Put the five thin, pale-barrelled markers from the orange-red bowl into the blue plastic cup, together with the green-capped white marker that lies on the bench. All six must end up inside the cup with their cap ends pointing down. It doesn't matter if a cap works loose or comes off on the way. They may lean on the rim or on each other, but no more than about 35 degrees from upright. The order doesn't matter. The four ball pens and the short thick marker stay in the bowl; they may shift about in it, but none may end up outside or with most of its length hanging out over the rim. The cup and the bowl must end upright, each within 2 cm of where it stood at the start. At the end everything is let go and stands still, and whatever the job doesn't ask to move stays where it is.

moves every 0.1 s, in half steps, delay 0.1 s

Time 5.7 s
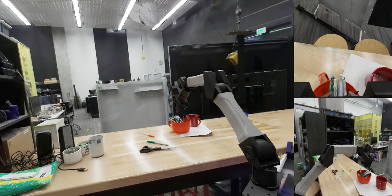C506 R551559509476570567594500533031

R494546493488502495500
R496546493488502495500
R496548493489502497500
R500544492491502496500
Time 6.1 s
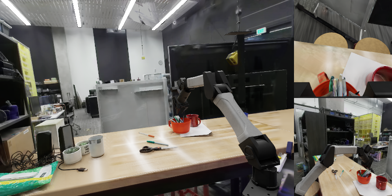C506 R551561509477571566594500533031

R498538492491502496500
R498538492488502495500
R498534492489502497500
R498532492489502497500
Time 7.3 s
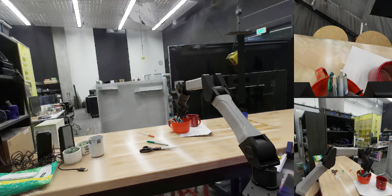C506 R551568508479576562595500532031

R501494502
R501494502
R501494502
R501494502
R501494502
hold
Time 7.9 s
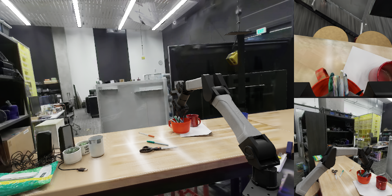C506 R550567508479576562595501532031

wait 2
R502500499
R502504499
R502506499
R501508498
R501512496499500498500
R500514494498500499500
R498510492
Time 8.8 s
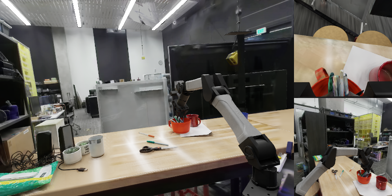C506 R550568508479576562595501532031

R495512491
R495518489496500499500
R492516488495500497500
R493508490495500497500
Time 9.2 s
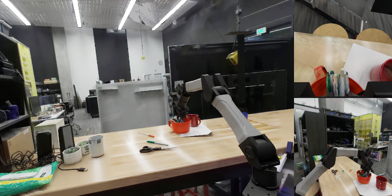C506 R550570507479577560595501532031

R493510490493500498500
R495510489493500498500
R496514493493500498500
R498520492493500498500
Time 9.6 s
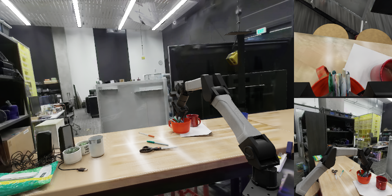C506 R550569507480577560595500532031

R497524490493500498500
R497524490493500498500
R498524492493500498500
R498524492493500498500
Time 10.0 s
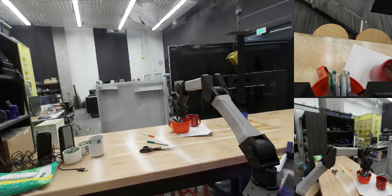C506 R549569507480577560595500531031

R500520494
R501512496
R501506498
R501506498
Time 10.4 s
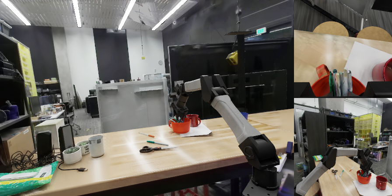C506 R549571506480579559595500531031

R501506498
R501506498
R501506498
R501506498
R501506498
R501506498
R501504498
R501504498
R501502498
R499500498
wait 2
R501500498500500500495
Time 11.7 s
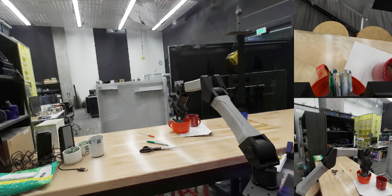C506 R549571506480579558595500531031

R501500498500500500495
R501500498500498500489
R501498502502498499489
R499496502502498501489
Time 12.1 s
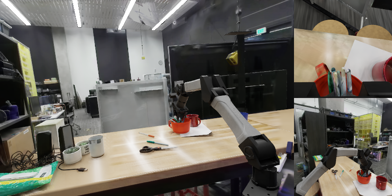C506 R549571506481580558595500531024

R499494504502498501491
R499494504502500501495
R499496504502500501495
R499484504511500503495
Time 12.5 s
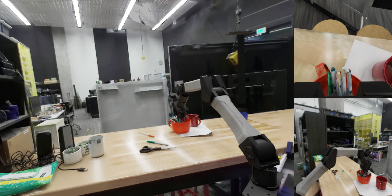C506 R549572506481580557595500531016

R500474506519500507505
R498462507526500509500
R496450509530500510500
R494438514534498511500
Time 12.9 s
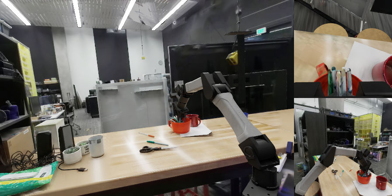C506 R549572505480576562595500531016

R493428521539498514500
R489412528546498516500
R486398537553498518500
R484380544560500520500
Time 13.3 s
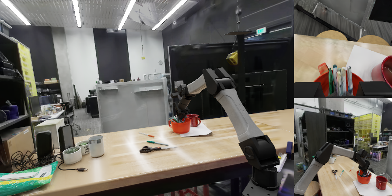C506 R549571504477568570595499532016

R481364551565500523500
R484336544572504525500
R486346539561504522500
R489360532549502517500
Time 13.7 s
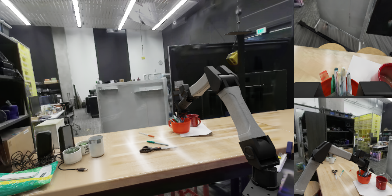C506 R549566507474553581595499531016

R494344529553506518500
R497342518553510518500
R500336508555512517500
R499352513546510516500
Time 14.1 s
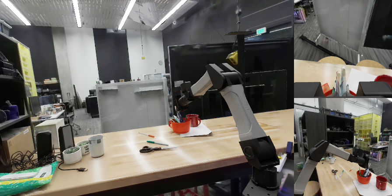C506 R548558509473540588596499530016

R495372512539506512500
R496400509528504511500
R497418505521504508500
R498426501519504507500
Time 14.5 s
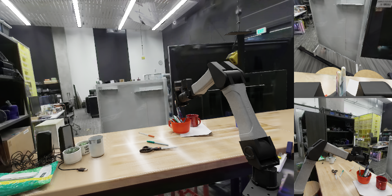C506 R548548510475528593596499526016

R498426501519502507500
R496430501516502506500
R498444501514500504500
R499470502507500504500
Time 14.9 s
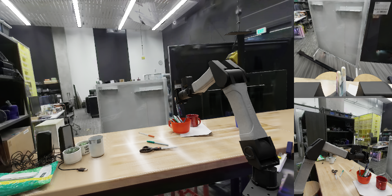C506 R548542510475522594597500525016

R499492502
R499506502
R501510502
R501508502
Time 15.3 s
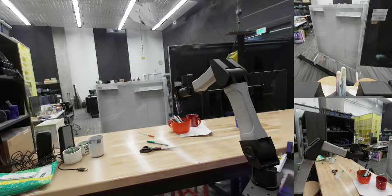C506 R548538511475518595597500525016

R501508502
R501508502
R501508502
R501508502
R501510502
R501512502
R500512500
R500512500
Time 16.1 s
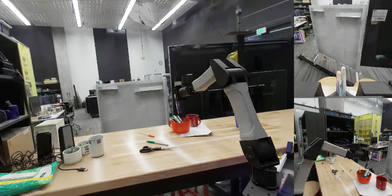C506 R548538511475518595597500525016

R501512502
R501510502
R501508502
hold
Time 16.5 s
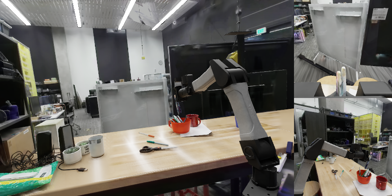C506 R548539511475519595597500525016

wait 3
R529496508502506499500
R559494516504512501500
R577494521506516500500
R597492526508518500500
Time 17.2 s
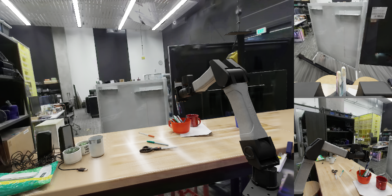C506 R550539511477520595597500523016

R601490525511518501500
R597492524511518501500
R568494518511512501500
R568498514508512500500
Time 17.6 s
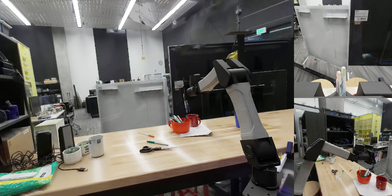C506 R564538515486517598599500514016

R572500510508514500500
R588500510508516500500
R576504509508514500500
R579506506508514500500
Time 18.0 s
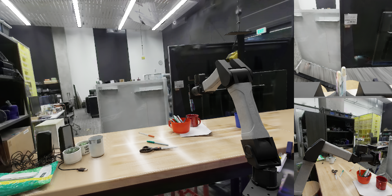C506 R577536517494513599600500506016

R578510502506514500500
R587512500506516498500
R573512500506514498500
R576512497506514498500
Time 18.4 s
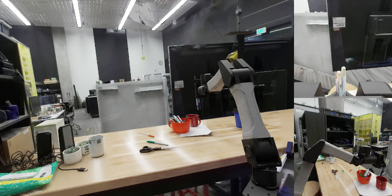C506 R589535518502509600600500498016

R578512496506514498500
R590512493506516498500
R575512493506514498500
R578512490506514498500
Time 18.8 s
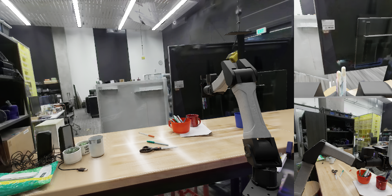C506 R601534518509506599600500491016

R578512488506514498500
R587512485506516498500
R573514487504514499500
R577512484506514498500
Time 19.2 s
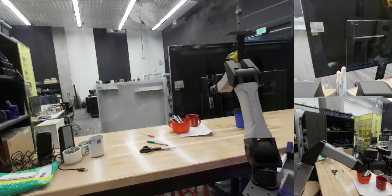C506 R613534517517504598599500483016

R576512482506514498500
R585510477506516498500
R572512481506514498500
R572510477506514498500
